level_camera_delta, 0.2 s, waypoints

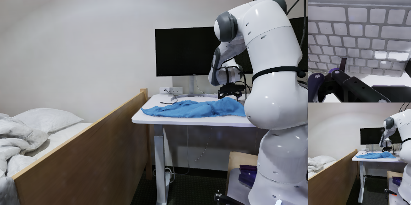R 527 290 1084, 27 91 32, -93 15 34, 88. Camera 300, -1 24 97, 100 5 0

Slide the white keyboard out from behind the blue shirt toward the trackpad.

R518498474497497503500
